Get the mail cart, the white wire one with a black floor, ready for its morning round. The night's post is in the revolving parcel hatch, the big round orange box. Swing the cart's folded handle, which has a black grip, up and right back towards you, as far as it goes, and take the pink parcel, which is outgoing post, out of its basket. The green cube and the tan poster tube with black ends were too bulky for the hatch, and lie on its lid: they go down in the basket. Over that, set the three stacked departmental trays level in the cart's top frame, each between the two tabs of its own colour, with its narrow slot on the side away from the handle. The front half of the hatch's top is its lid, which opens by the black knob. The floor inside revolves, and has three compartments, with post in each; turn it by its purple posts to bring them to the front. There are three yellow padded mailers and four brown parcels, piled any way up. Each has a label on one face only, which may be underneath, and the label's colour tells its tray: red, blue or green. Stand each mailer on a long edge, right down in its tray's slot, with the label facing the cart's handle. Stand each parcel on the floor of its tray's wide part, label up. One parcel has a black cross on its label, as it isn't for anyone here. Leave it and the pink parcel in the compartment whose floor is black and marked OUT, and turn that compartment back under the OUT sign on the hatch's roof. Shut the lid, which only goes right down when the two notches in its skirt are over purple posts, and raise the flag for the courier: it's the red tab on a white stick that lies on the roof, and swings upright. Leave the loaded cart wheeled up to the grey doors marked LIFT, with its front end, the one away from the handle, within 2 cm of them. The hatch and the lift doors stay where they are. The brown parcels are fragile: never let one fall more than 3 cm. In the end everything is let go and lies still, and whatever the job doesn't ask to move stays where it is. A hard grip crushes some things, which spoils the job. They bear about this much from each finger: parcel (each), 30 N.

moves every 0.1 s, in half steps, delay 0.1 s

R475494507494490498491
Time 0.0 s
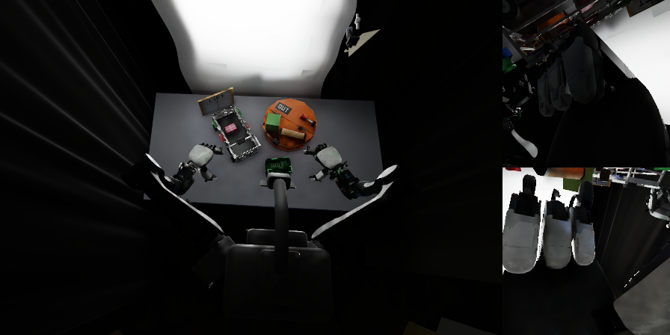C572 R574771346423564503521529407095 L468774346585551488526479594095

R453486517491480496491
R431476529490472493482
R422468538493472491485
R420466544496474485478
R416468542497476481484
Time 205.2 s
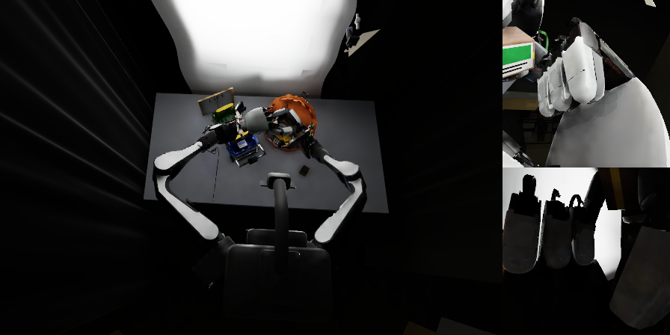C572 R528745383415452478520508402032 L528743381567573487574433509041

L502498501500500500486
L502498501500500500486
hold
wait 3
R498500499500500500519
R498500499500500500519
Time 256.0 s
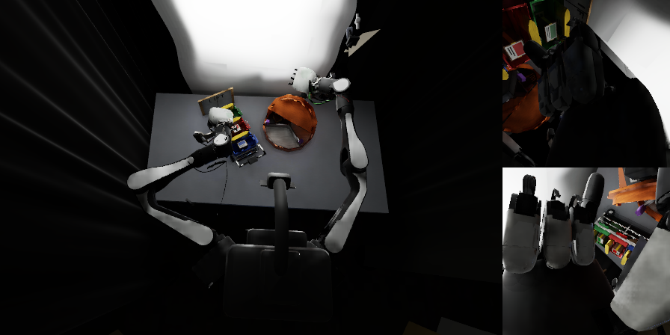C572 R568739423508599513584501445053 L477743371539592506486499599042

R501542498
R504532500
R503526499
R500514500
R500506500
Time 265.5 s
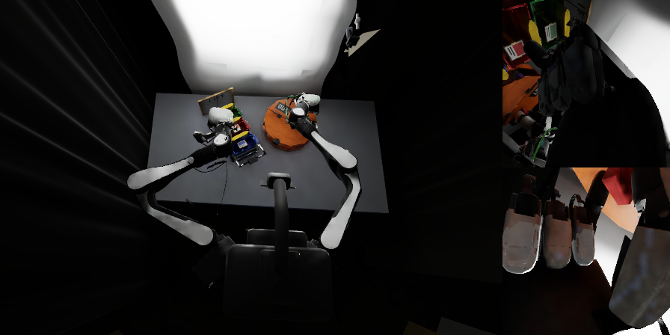C572 R572771406487599508445500416019 L477743371539592506486499599043

hold
hold
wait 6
R503490499510500513500
R502478496517500527500
R509468493522500534500
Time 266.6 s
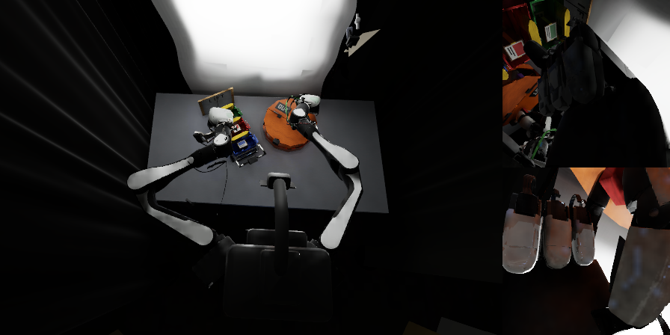C572 R572771406482598511445500417013 L477743371539592506486499599043

R512464492524498534500
R517464490524498536500
R523466488524498534500
R526468485524498534500
R527470483524498534500
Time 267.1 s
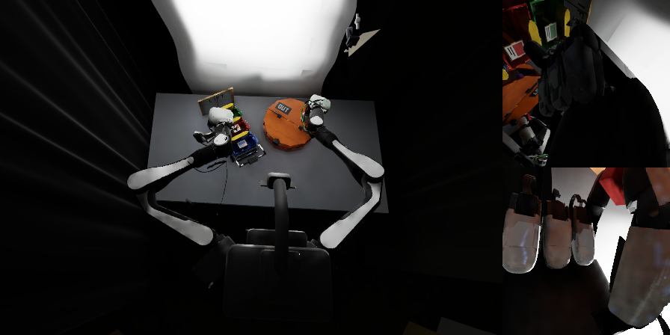C572 R573764405453583530444499417013 L477743371539592506486499599043

R533470479521498531500
R538472477520498528500
R544476473513500516500
R548480470507500505500
R544488473
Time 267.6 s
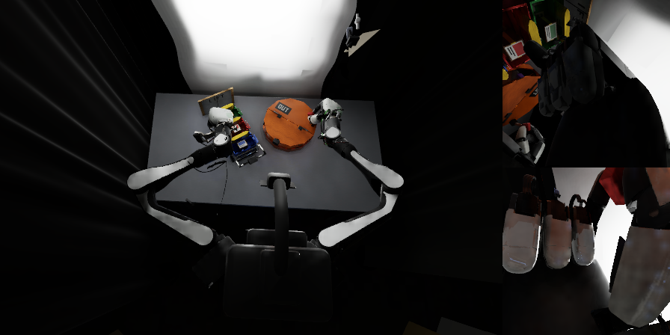C572 R579758401434563542446499416013 L477743371539592506486499599043

R542494474
R527498483
R515500491
R505500498
hold
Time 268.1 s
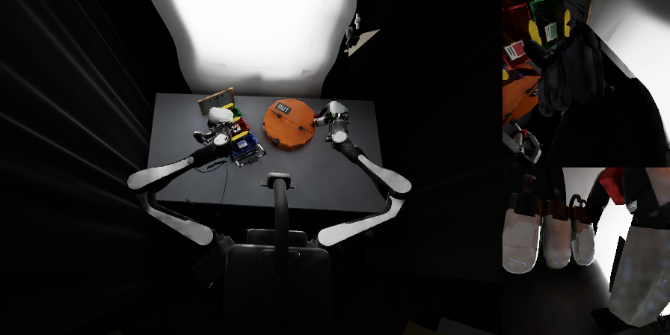C572 R585757398434562542446499416013 L477743371539592506486499599043

hold
R501500498500500500533
R501500498500500500533
R501500498500500500524
R498500499500500500515
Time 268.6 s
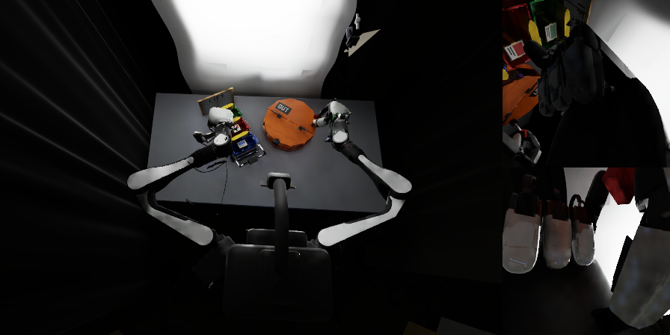C572 R585757398434562542446500416028 L477743371539592506486499599043

R498500499500500500510
R498500499500500500507
R498500499500500500506
R500500500500500500505
R500500500500500500505
R500500500500500500505
R500500500500500500505
R500500500500500500505
R500500500500500500505
R500474500 L521506487490494493500
R500446500 L540512474480486487500
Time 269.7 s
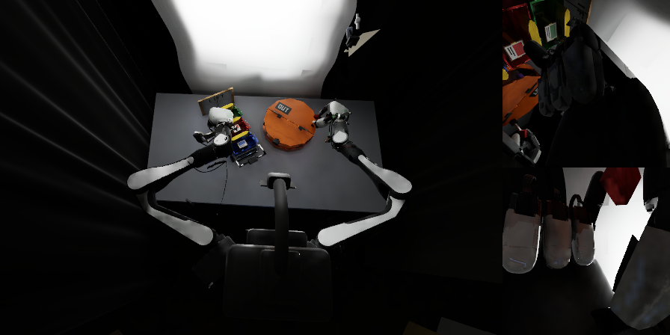C572 R585757397434563541446500416037 L478743370539592505486500599043

R487430501499498502500 L571518457468476478500
R478430499497496501500 L590520447460468472500
R433452489488482493500 L599524438454468471496
R395472481480470487500 L601524437454468471500
R356482475472462484500 L587524446459472474500
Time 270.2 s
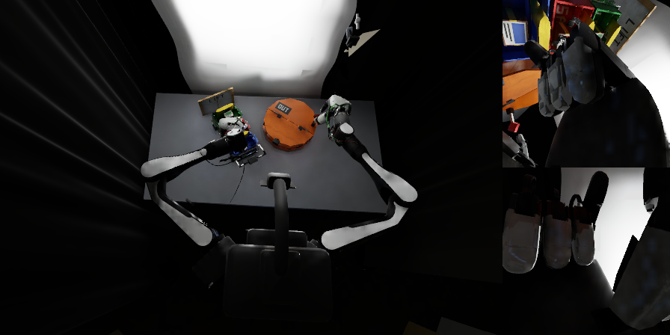C572 R582746395439573531452498412037 L496749358560580491466535588043

R329482472469456482500 L572522455466478479500
R328482474470456483500 L543532471480488487500
R340484477471458481500 L519542482489494495500
R367490480476466481500 L506530492
R385490483479474484500 L501510498
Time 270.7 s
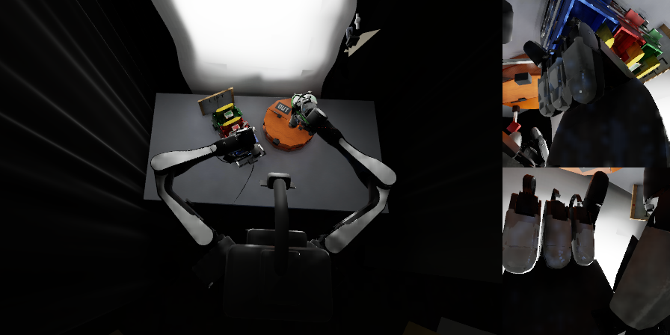C572 R549744387451587490483479404037 L508755350572568486461556573043

R428494491489484491500
R465494500496494498500
R491498501
R503498503
hold
